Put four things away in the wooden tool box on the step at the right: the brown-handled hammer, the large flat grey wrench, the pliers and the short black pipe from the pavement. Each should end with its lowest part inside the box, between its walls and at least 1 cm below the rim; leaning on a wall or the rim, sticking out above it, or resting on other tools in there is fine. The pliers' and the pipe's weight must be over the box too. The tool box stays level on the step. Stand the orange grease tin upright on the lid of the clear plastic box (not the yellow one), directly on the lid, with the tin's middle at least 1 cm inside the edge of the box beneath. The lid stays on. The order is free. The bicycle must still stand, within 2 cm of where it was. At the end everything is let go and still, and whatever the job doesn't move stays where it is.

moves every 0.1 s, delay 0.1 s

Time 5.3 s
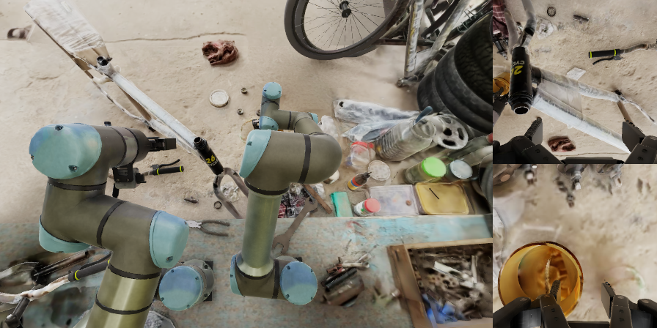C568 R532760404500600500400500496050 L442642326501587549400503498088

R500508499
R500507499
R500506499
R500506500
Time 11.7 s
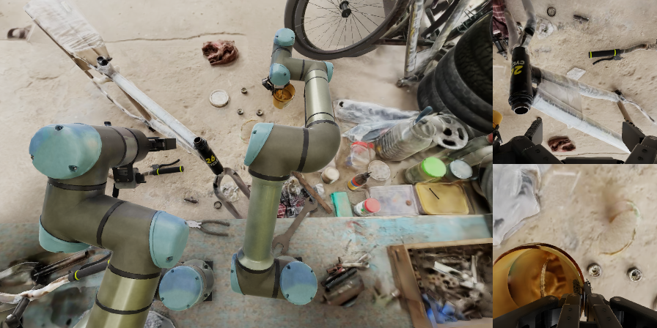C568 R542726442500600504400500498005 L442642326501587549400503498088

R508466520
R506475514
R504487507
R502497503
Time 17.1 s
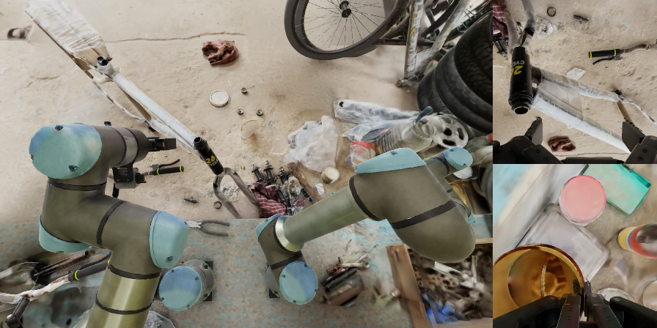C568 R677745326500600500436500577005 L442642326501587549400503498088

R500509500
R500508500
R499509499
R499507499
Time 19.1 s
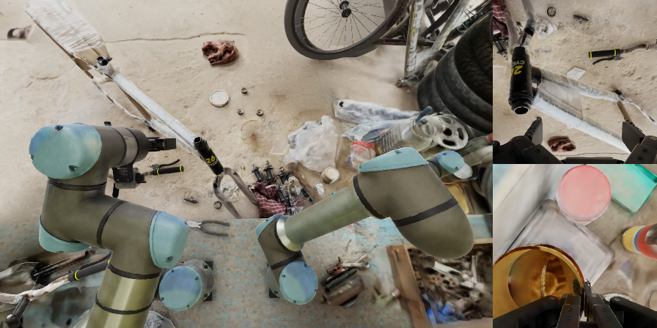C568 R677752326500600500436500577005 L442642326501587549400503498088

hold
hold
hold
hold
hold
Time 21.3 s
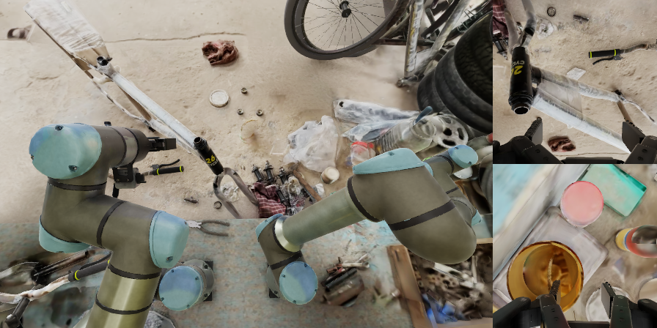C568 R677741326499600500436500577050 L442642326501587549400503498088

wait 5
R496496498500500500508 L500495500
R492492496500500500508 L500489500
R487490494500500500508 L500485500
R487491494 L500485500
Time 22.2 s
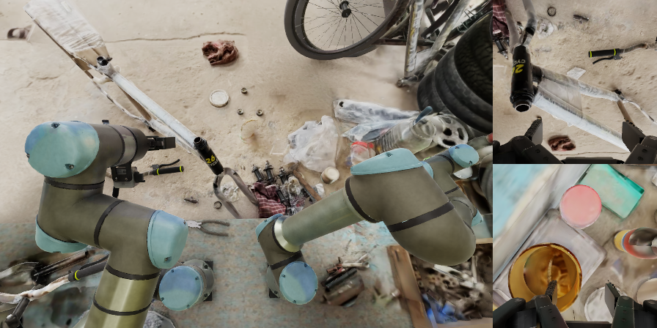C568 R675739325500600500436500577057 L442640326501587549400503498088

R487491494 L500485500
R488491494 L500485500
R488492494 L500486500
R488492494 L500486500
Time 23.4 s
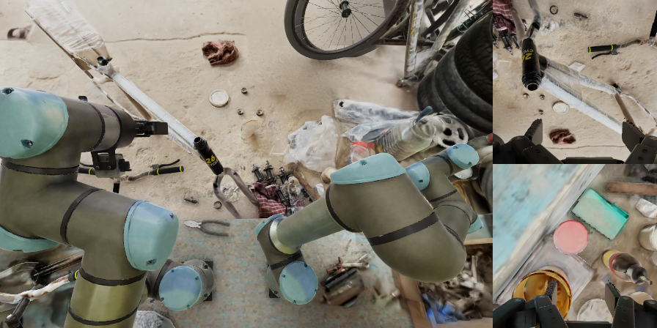C568 R662728320500600500436500577058 L442624326501587549400503498088

R488491494 L500485500
R487491494 L500485501
R488491494 L500485500
R487491494 L500485500
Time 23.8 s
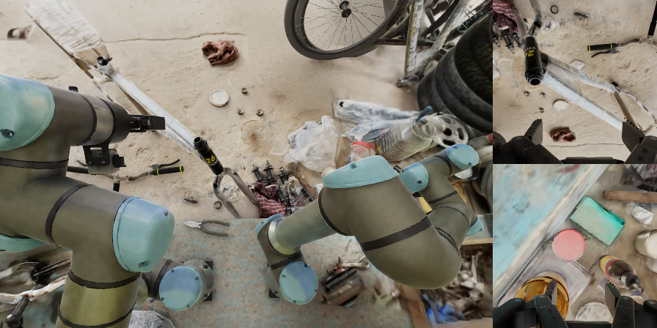C568 R658724318500600500436500577058 L442619326502587549400503498088

R488492494 L500486500
R492495496 L500491500
R497499498 L500497500
hold
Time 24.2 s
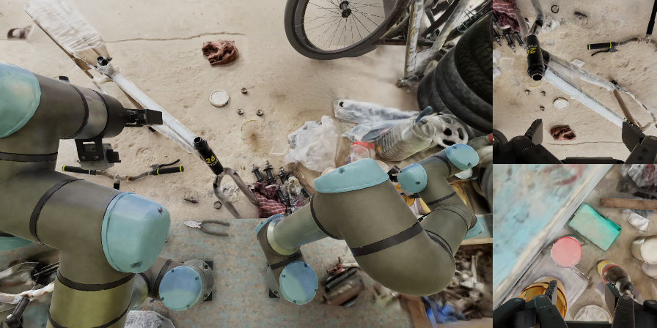C568 R654721317500600500436500577058 L442615326502587549400503498088

hold
R492501499
R469500496499498501500
R437500492498497502500
R407501485497495503500
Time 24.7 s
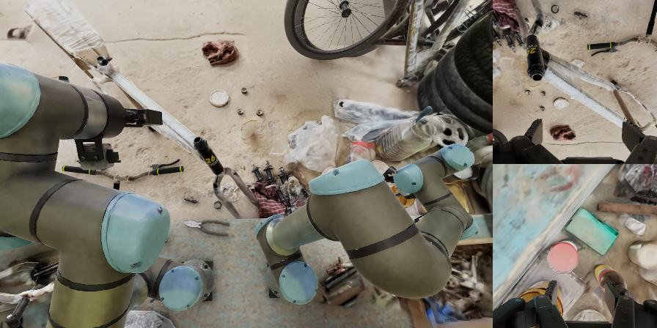C568 R648721316499600500435500576058 L442615326502587549400503498088

R385507477496495504500
R373514467495493505500
R369523458495493505500
R375530451495493505500
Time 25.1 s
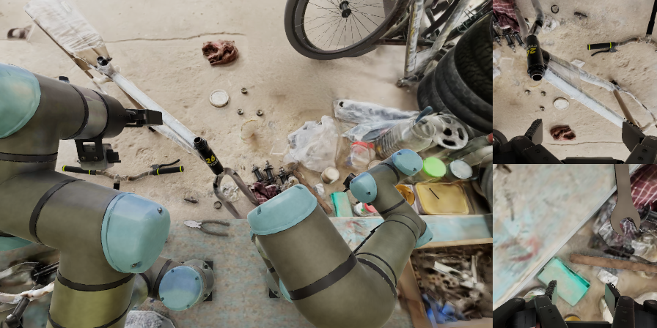C568 R607725307494600494430500571058 L442615326502587549400503498088

R387535448495494504500
R406536451496495503500
R429532459497496502500
R456522473498497502500
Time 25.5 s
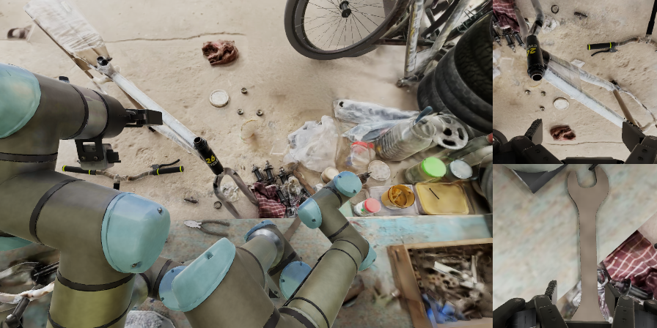C568 R567736290490599488425500566058 L442615326501587549400503498088

R481510487
R495503496
hold
hold
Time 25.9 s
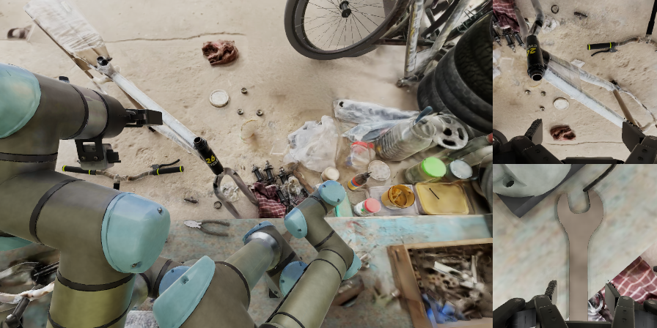C568 R560740285489599487423500564058 L442615326501587549400503498088

hold
R500504499
R500506499
R500507499
R500506499500501500500
R500506499
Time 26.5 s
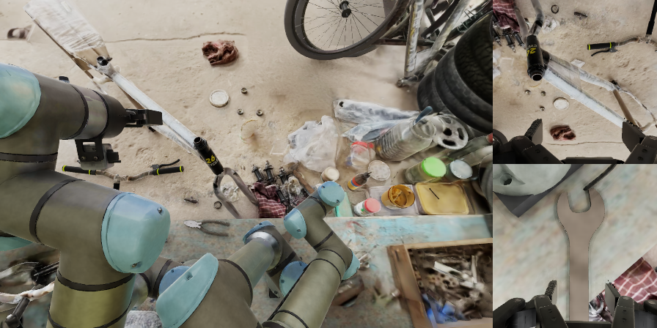C568 R560742285489599487423500564058 L442615326501587549400503498088

R500505499
R500504500
R500504500
R499504500
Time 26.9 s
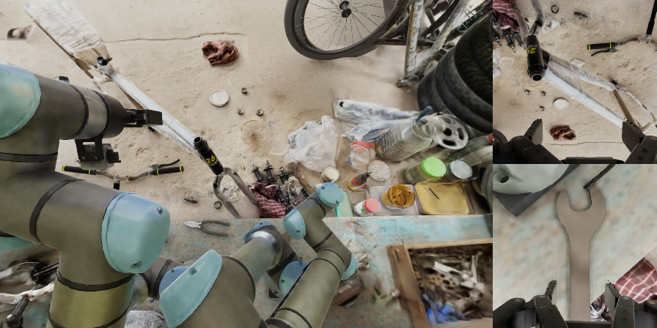C568 R560744285489599487424500565058 L442615326501587549400503498088

R499504500
R499504500
R500504500
R499504499
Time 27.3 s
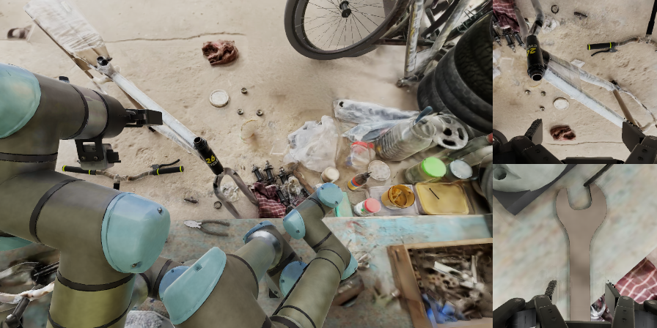C568 R560745285489599487424500565058 L442615326501587549400503498088

R499503499
R499503499
R500503500
R500503500
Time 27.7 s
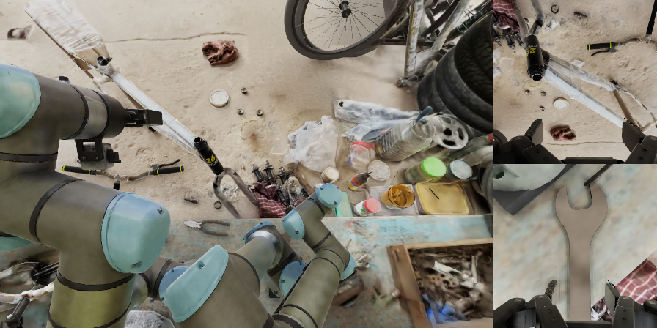C568 R560746285489599487424500565058 L442615326501587549400503498088

R500503500
R500503500
R499504500
R499504500
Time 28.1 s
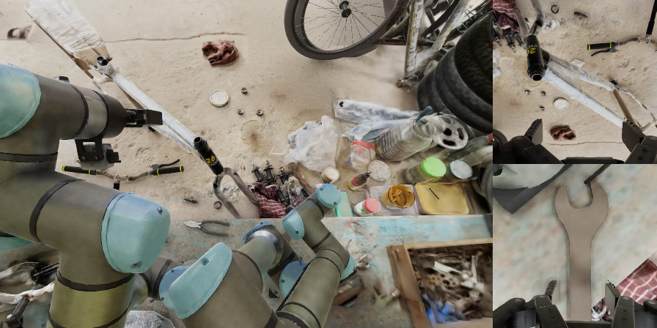C568 R560747285489599487424500565058 L442615326501587549400503498088

R499502500
hold
hold
hold
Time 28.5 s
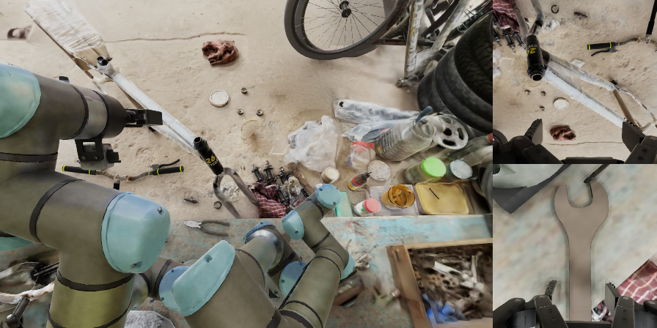C568 R559748285489598487424500565058 L442615326501587549400503498088

hold
R500500500500500500460
R500500500500500500460
R500500500500500500460
R500500500500500500460
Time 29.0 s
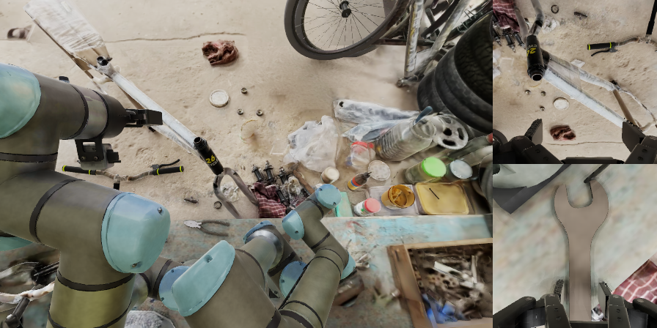C568 R559748285489598487424500565035 L442615326501587549400503498088

R500500500500500500473
R500500500500500500475
R500500500500500500475
R500500500500500500475
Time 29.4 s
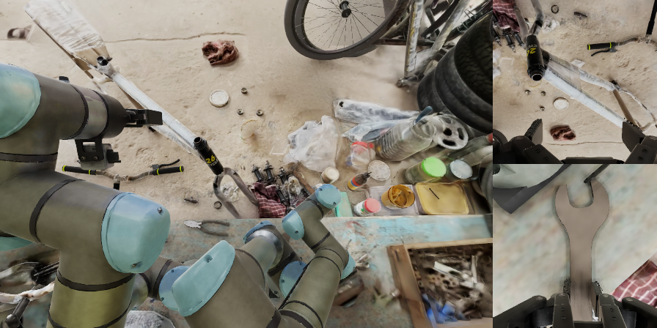C568 R559748285489598487424500565025 L442615326501587549400503498088

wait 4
R501498500
R501495500
R503494502
R504496503
R505497503
R504497502
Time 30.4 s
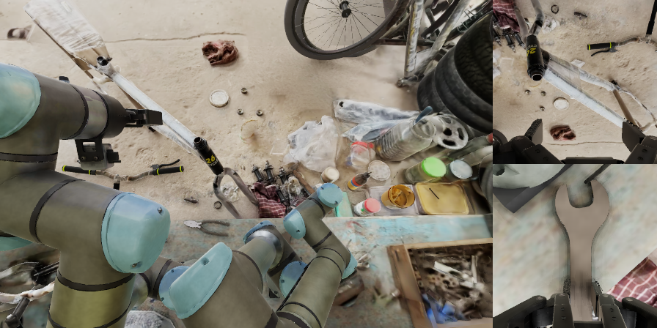C568 R560746285489598487424500565025 L442615326501587549400503498088

R506493503
R507489504
R508485505
R508485505
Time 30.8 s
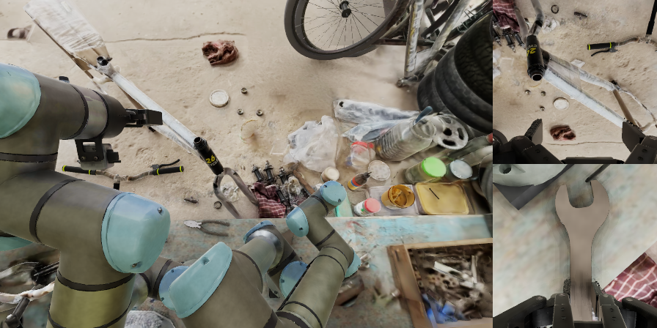C568 R562743286489598487424500565025 L442615326501587549400503498088

R505490503
R503496501
hold
hold
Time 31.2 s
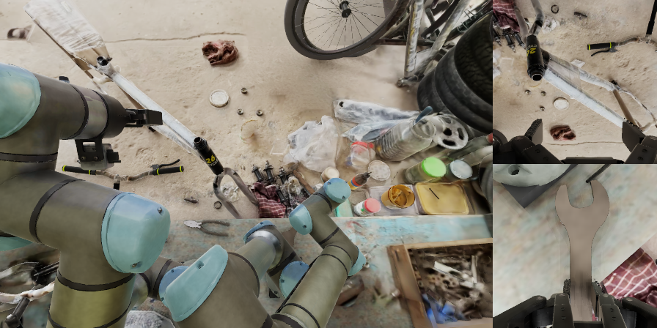C568 R564740287489598487424500565025 L442615326501587549400503498088

hold
R503499501
R510494505500502500490
R522488510500503500490
R535481515500505500490
R547477519500506500490
R558472522500508500490
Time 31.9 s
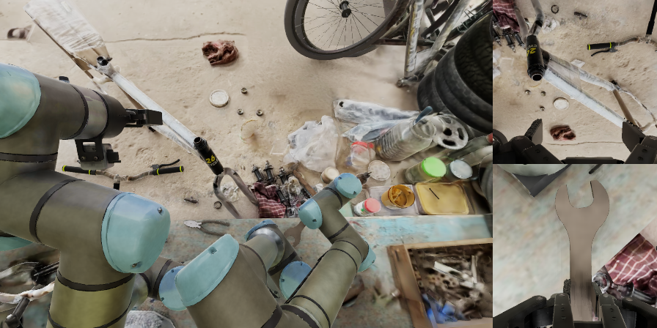C568 R572735291488599488427500568025 L442615326501587549400503498088

R570470522500510500490
R580468520500511500490
R590468517500512500490
R597469513500512500490
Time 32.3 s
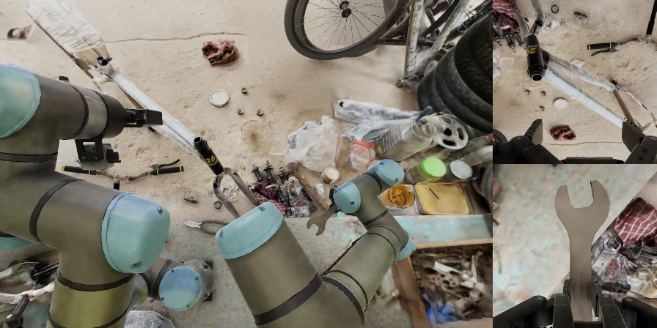C568 R599724298487599489435500576025 L442615326501587549400503498088

R604471507500513501490
R610474499500513501490
R613477490500514501490
R614481481500514500490
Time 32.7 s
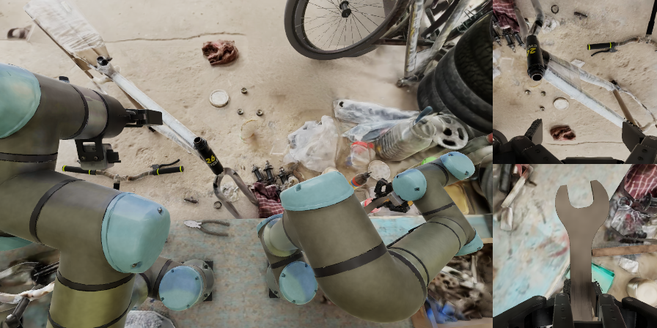C568 R637714300485598491449500586025 L442615326501587549400503498088

R613486472500514500490
R610491464500514500490
R605495457500514500490
R598499451500513500490
